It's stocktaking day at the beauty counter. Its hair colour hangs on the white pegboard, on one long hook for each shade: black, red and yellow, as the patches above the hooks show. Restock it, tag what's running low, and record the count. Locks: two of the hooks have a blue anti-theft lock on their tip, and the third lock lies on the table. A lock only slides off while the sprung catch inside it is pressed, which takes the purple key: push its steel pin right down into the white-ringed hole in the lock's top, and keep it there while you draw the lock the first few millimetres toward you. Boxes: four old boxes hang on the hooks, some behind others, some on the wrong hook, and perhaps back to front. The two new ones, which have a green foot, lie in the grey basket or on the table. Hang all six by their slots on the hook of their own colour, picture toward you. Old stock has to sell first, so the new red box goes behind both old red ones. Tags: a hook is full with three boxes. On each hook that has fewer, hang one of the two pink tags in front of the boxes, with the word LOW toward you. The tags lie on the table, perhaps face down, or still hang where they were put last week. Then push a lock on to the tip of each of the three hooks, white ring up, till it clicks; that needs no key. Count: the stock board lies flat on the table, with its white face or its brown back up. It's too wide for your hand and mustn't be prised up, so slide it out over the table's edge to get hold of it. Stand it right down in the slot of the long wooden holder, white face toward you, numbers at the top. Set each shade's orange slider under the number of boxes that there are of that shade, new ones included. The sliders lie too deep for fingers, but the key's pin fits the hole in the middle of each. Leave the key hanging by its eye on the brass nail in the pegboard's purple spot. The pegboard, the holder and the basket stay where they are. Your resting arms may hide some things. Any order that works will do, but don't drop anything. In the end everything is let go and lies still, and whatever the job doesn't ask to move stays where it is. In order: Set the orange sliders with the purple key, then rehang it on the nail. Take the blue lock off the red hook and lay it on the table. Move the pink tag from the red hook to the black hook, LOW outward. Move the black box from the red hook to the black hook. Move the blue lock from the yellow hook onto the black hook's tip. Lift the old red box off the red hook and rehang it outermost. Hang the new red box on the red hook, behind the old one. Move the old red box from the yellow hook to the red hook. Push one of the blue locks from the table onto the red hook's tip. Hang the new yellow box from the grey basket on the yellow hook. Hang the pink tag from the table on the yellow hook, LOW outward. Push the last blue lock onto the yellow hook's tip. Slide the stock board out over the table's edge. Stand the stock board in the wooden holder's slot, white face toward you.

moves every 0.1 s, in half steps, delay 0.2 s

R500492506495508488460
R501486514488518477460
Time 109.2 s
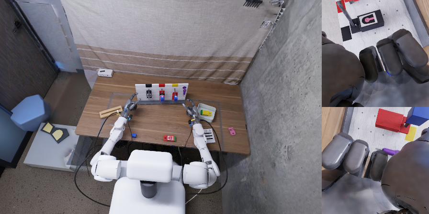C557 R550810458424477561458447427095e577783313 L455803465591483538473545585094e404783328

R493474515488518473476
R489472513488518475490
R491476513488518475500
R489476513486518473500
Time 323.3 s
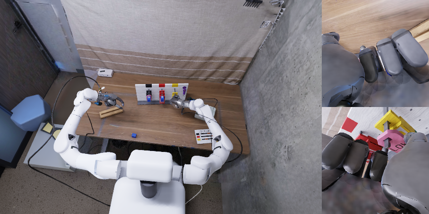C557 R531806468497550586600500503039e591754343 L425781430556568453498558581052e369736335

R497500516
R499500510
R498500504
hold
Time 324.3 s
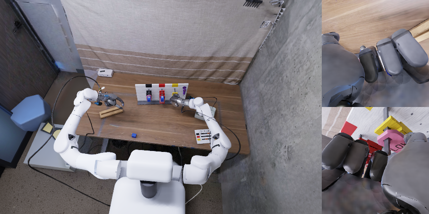C557 R531806471497550586600500503048e589753346 L425781430556568453498558581052e369736335

hold
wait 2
R501492482
R501482466
R503476456
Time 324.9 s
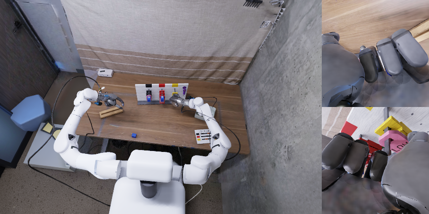C557 R531805470497550586600500503050e590753344 L425781430556568453498558581052e369736335

R501476454
R478484449
R458494445498502500500
R445498438494502500500
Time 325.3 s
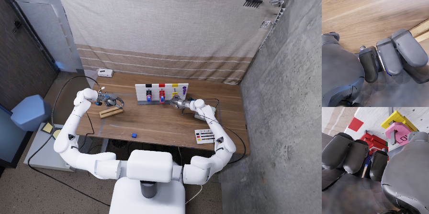C557 R531800461498550587600500502050e595753338 L425781430556568453498558581052e369736335

R465498459
R465498463
R461504455496504500500
R444506442494502502500
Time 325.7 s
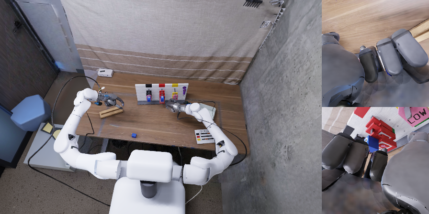C557 R521800451500552585600500500050e596755334 L425781430556568453498558581052e369736335

R461502461
R461502463498500500500
R457506457496504500500
R440506444494502502500
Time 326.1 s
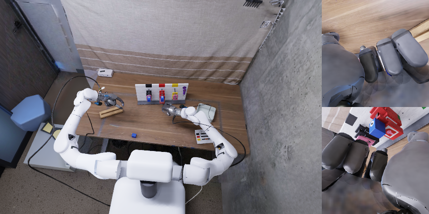C557 R515801445501554584600500498050e596758332 L425781430556568453498558581052e369736335

R461504461
R461506463498500500500
R455510457496504498500
R438512445494502500500
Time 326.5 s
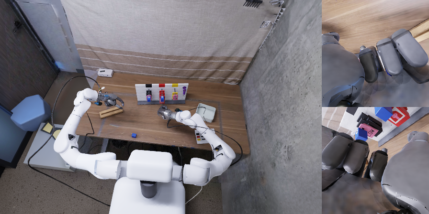C557 R505802436503556583600500496050e593762331 L425781430556568453498558581052e369736335

R457508463e490512501
R461512463496500502500e488512501
R455514459496502500500
R438516448494502500500
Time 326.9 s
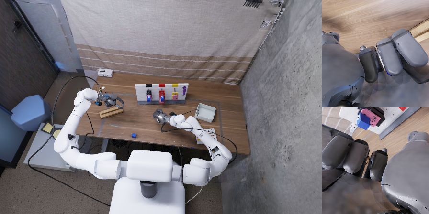C557 R497803429505558582600500494050e590765332 L425781430556568453498558581052e369736335

R457512461
R459514465494500502500
R453518461494504500500
R438524448494502500500
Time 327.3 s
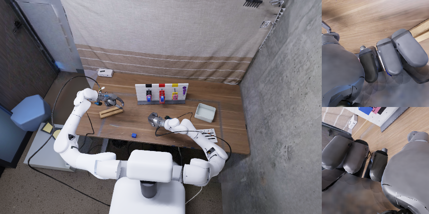C557 R487806421507560579600500491050e584771332 L425781430556568453498558581052e369736335

R457518463
R459520467494502500500
R453522465494504500500
R436528451492502503500
